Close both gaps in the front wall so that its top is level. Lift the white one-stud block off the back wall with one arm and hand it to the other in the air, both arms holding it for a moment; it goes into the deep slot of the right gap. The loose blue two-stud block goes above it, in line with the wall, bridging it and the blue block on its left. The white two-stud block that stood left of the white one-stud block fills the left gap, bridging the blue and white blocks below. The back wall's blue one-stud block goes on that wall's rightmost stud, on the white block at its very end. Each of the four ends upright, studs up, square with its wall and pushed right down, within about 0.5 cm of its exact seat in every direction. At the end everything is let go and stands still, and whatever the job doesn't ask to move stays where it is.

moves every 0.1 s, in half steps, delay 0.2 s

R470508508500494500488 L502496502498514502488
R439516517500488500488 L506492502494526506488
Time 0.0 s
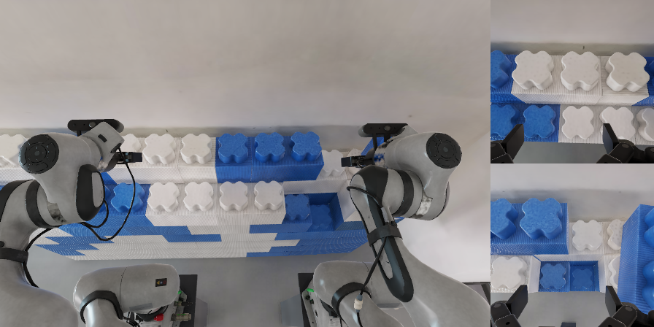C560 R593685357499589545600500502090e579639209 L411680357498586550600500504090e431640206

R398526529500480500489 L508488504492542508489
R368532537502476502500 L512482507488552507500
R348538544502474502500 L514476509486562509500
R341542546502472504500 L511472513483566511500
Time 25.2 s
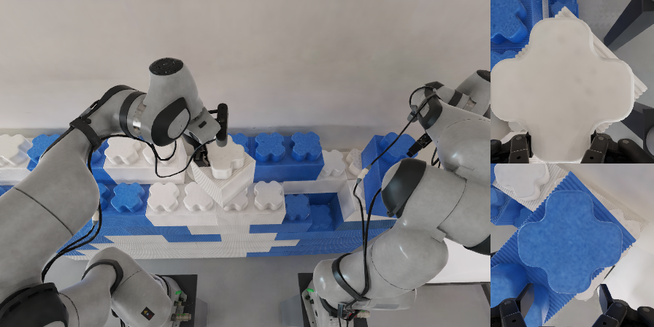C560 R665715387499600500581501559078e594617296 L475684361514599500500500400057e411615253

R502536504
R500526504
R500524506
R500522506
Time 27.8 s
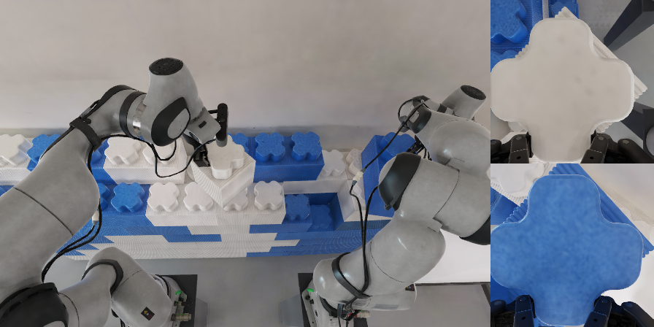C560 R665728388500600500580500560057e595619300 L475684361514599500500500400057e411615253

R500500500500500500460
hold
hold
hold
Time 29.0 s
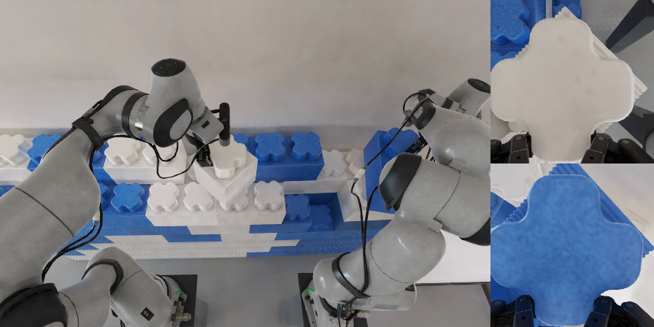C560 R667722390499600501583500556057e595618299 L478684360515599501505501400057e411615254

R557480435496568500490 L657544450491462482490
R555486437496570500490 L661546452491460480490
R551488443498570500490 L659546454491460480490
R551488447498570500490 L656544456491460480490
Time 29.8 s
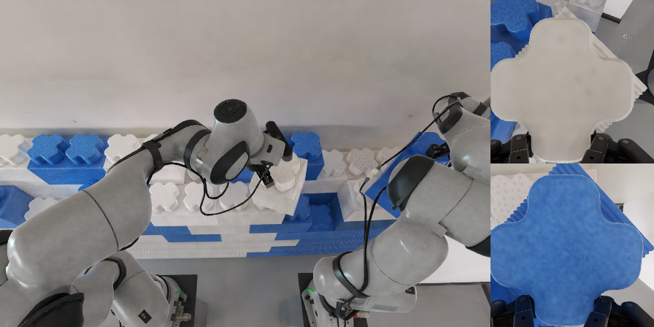C560 R683717376500600501600500495057e598618296 L523693348530595508541495409057e420613258

R556492455500572502490 L655570486489462481490
R556492457498570502490 L650582502487466481490
R554492459498570502490 L647590516487470481490
R548492464498562502490 L636604533487474483490
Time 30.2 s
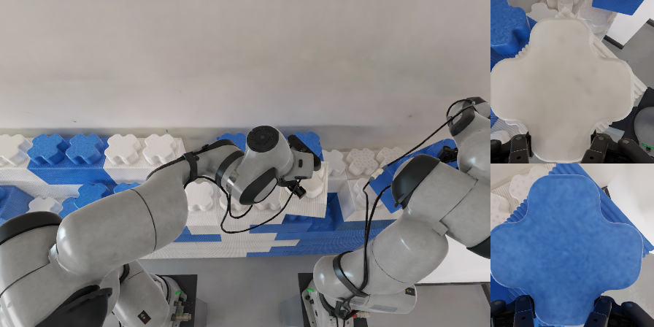C560 R692717369500600501592500460057e600618296 L546702343536592513557489419057e430612264

R542492468498554500490 L628616549487478485490
R527492479498536500490 L613624556489482487490
R513492487498522500490 L601628559491486489490
R504490494500514502490 L583630554494490494490
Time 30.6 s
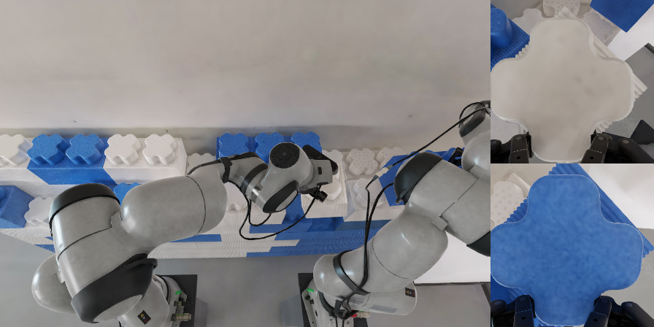C560 R699717364500600500577500436057e602620298 L565716345543589514565480427057e445614277

R500490496500510502490 L570628548496492494490
R500490496500508502490 L556624541496494496490
R500490494498506502490 L544622538498494496490
R500490494 L534620538
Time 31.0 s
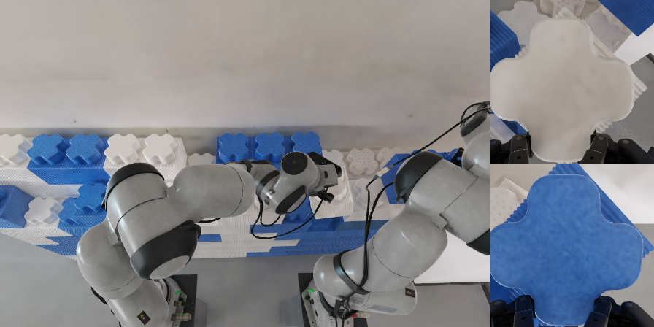C560 R700717363500600500573500432057e602620299 L576735351545588514568476430057e460622291

R500494496 L530620540
L526608537498496498490
L524598535
L516564531
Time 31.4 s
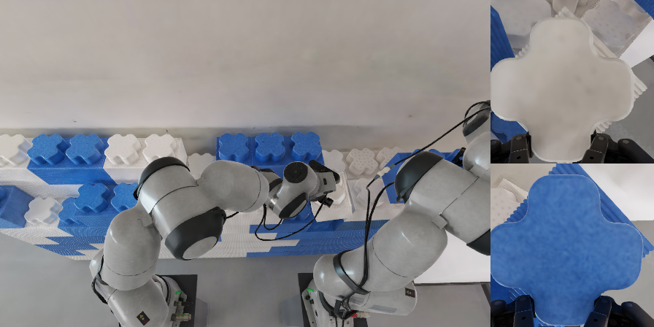C560 R700716362500600500572500430057e603620299 L581753354546588514568475431057e470631300

L509534526
L503512522
L499498518
L495496516
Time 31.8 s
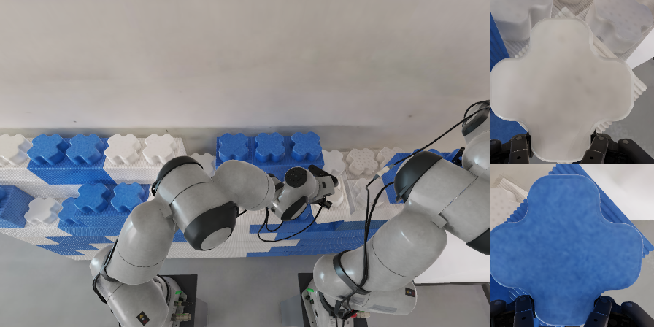C560 R700716362500600499572500430057e602620299 L584763356546588513569474432057e475638305

L493500514
L492502508
L494504504
L496504502
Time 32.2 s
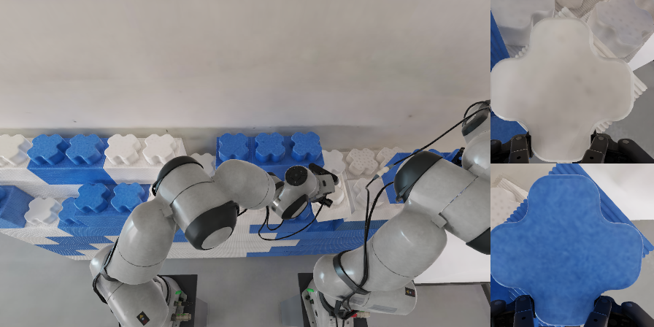C560 R700716362500600499572500430057e602620299 L585763358547587514569474432057e475638306

L496504500
L498504498
L498504496
L498502494
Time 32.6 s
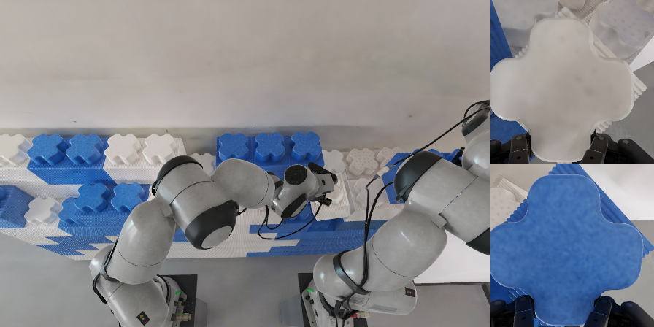C560 R700716362500600499572500430057e602620299 L584763359547587515569475432057e475638306

L500502494
L500500496
L500500496
hold
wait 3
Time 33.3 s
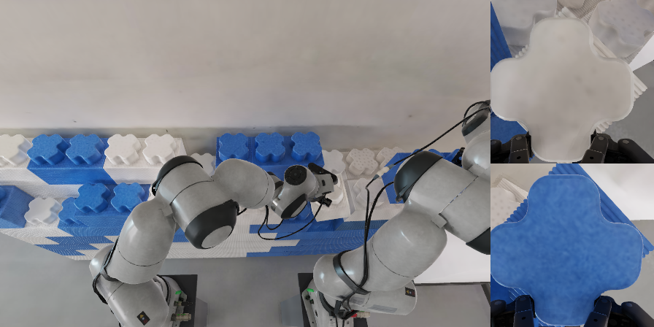C560 R700716362500600499572500430057e602620299 L584763358547587514569474432057e475638306

L504514504
L512526509
L519536515
L527542521498502500490
L529542524
L527540521
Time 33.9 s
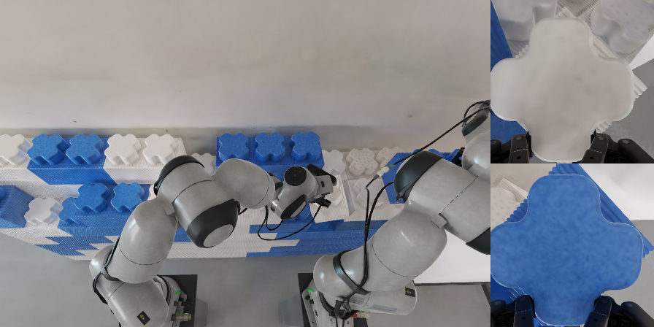C560 R700716362500600499572500430057e602620299 L584766358546588513569474432057e476640307

L523538517
L521534511
L520530509
L520530509
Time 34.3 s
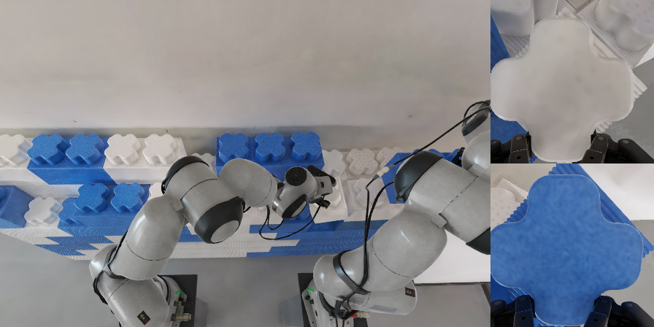C560 R700716362500600499572500430057e602620299 L585773360545588512569474432057e479645310

L519528511
L519528511
L523522511504498500490
L526518509504498504490
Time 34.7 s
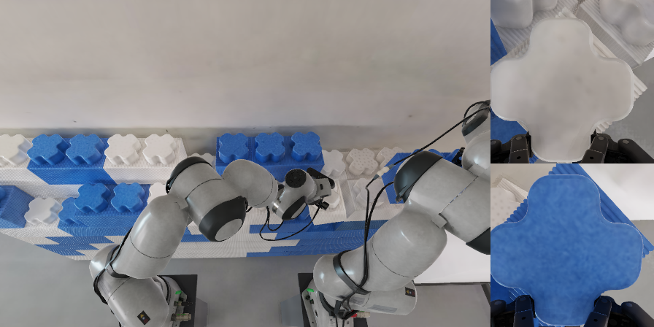C560 R700716362500600499572500430057e602620299 L585777360545589511569474432057e480648312

L530514510503498510490
L530512510503498514490
L532508510503496514490
L529504512503496514490
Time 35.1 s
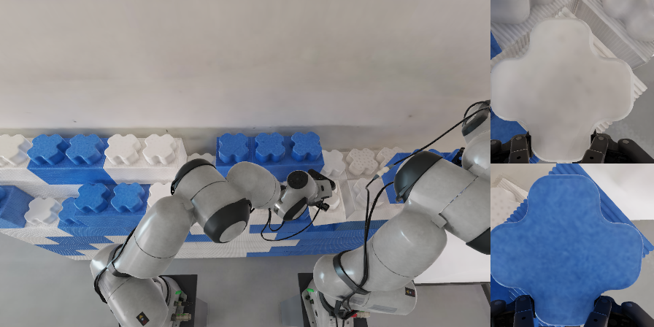C560 R700716362500600499572500430057e602620299 L587781360543590511569476431057e483650311

L525504511503496514490
L523506513503496516490
L523506513503496516490
L521506513503496516490
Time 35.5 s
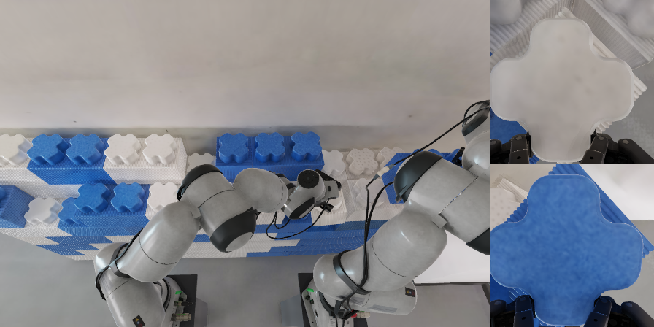C560 R700716362500600499572500430057e602620299 L589781359536593511570481431057e487652307

L521508513503496516490
L519512513503496516490
L521516513503496516490
L521518513503496518490
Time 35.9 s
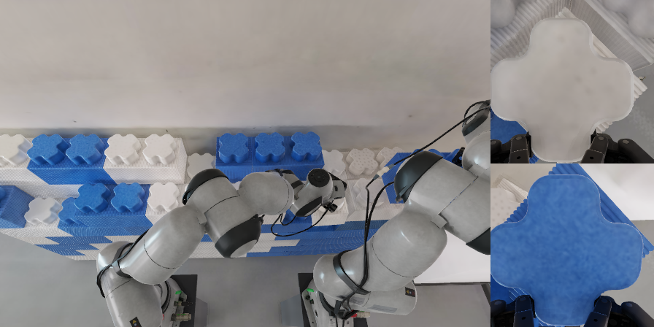C560 R700716362500600499572500430057e602620299 L591782359530595511571486431057e490654305

L523522513503496518490
L523524511503496518490
L523528511505496516490
L521530511505496516490
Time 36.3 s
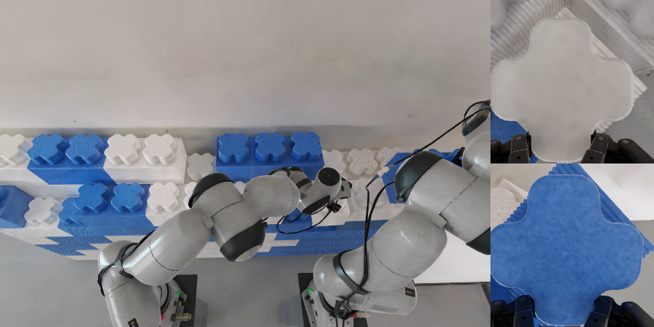C560 R700716362500600500572500430057e602620299 L594783360523597510572490431057e492657304

L519528511505496514490
L517524511505496512490
L517522511505496512490
L517520511505496510490
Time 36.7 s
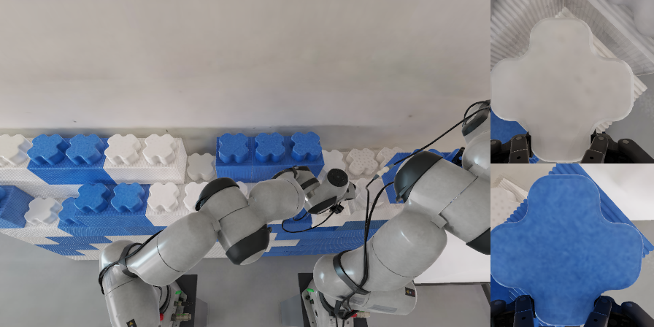C560 R700716362500600500572500430057e602620299 L596787360517598510572494431057e496663303

L518518509505498510490
L516514509506498508490
L514508509506498508490
L512502507506496506490
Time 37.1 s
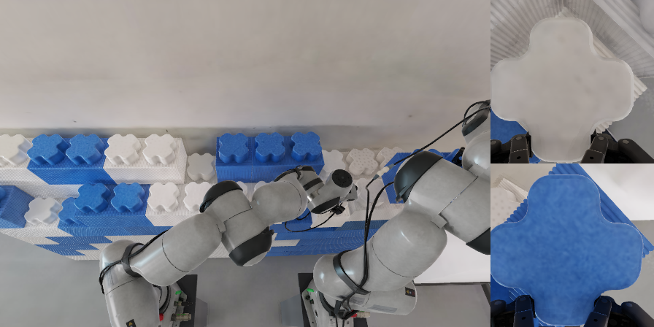C560 R700716362500600499572500430057e602620299 L598790360514599510572497431057e497667303

L512498507506496504490
L510496505506496504490
L510496505506496502490
L510496503506498502490
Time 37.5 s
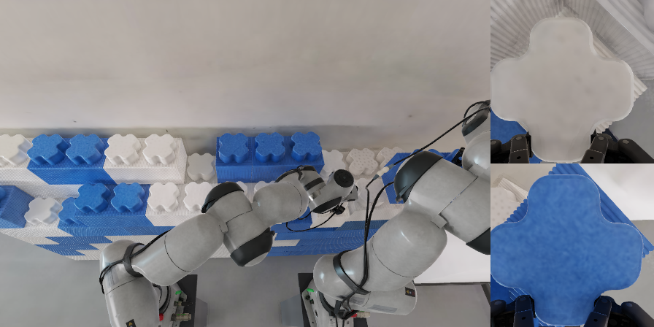C560 R700716362500600499572500430057e602620299 L598791361512599510573498431057e498669303

L508498502
L504500502
L502500502
hold
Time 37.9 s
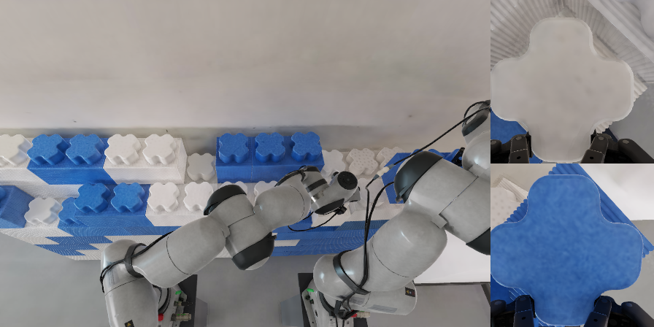C560 R700716362500600499572500430057e602620299 L599790361511599513573501432057e499670302

hold
hold
hold
L500516500
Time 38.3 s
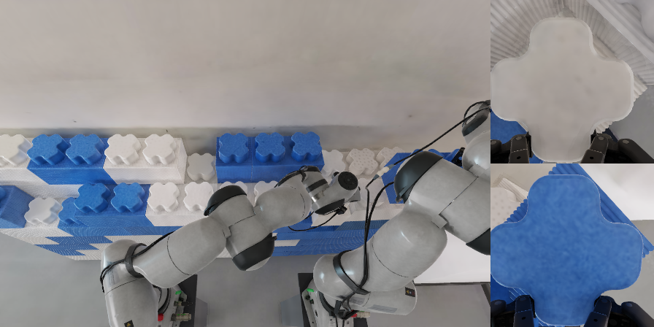C560 R700716362500600500572500430057e602620299 L599790361511599513573501432057e500671301

L500534500
L502548502
L504558502498500500490
L504554502
L504546504
L502538502
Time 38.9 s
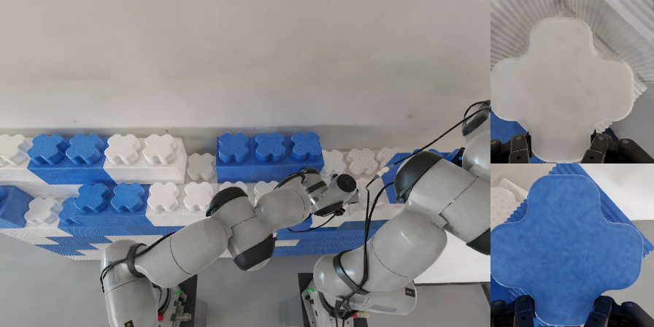C560 R700716362499600500572500430057e602620299 L599796361510599513573502432057e500674302

L502530502
L502526502
L502526502
L502528500
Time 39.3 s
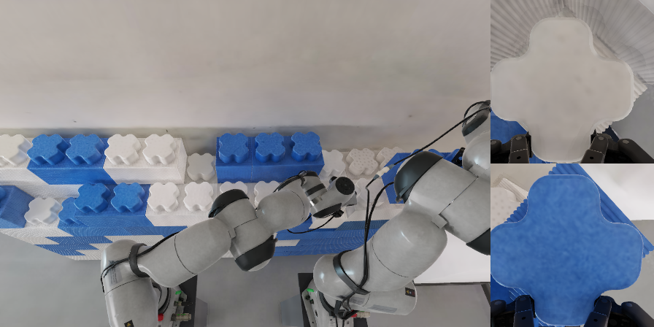C560 R700716362499600500572500430057e602620299 L599801361509599513573502432057e501679302

L502530500
L502542500
L502548500
L502546500
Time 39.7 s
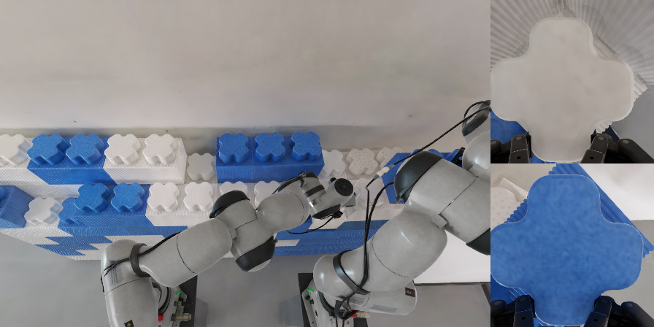C560 R700716362499600500572500430057e602620299 L599804361509599513573502432057e502682303

L502544500
L502538500
L502532500
L502528500
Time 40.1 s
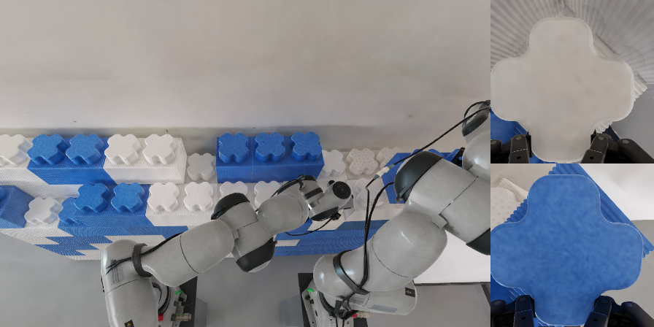C560 R700716362500600500572500430057e602620299 L599810361509599513573502432057e502687303

L502524500
L502524500
L502524498
L502518498
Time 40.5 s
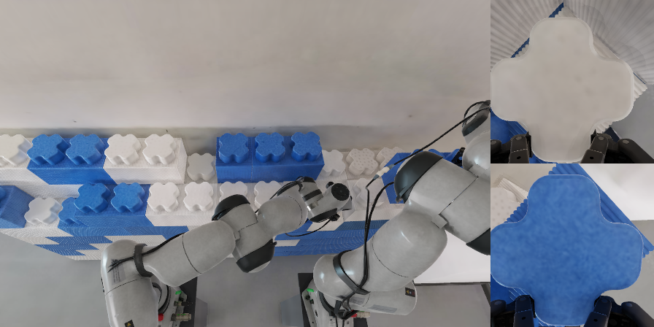C560 R700716362500600500572500430057e602620299 L599814361509599513573502432057e502690303

L502514498
L502510498
L502510498
L502510498
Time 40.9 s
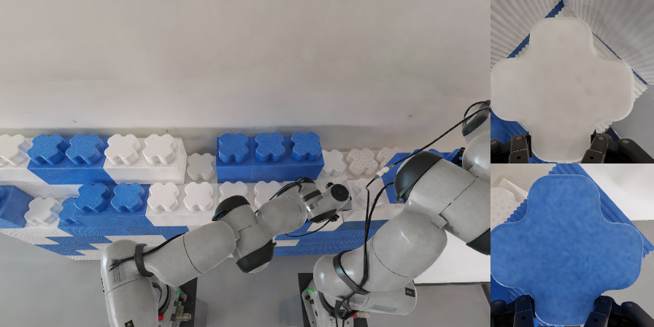C560 R700716362500600500572500430057e602620299 L599815362509599513573502432057e502692303

L502510498
L502510498
L502510498
L502508496
L500508496
L500508496
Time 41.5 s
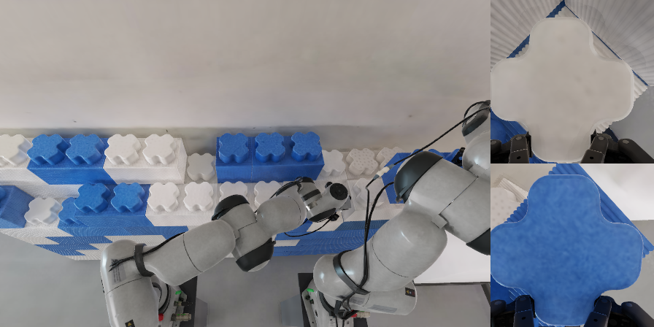C560 R700716362500600500572500430057e602620299 L599816362510599512574501432057e502692304

L500508496
L500508496
L500508496
L500506496
L500506496
L500506496502500498522
L500506496502500498522
L500506496502500498522
L500506496500500500516
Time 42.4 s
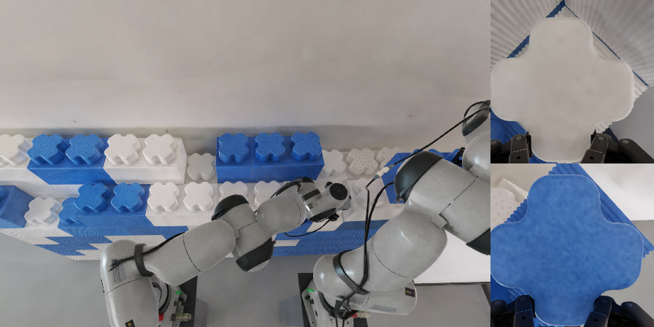C560 R700716362500600500572500430057e602620299 L599816362510599512574501432059e502692304

L498498498
L500488500
L502482502
L500484502
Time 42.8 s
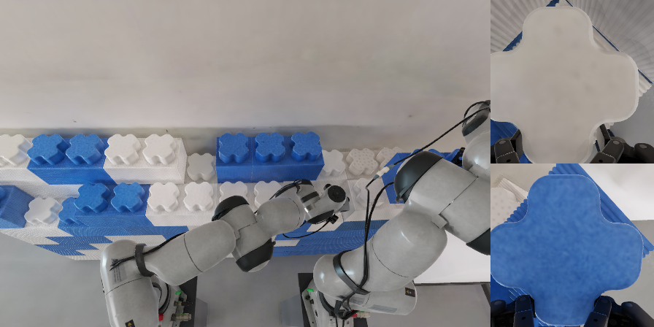C560 R700716362500600500572500430057e602620299 L599819361511599512574500432078e502694304

L498488500
L494490500
L492494498
L492496498
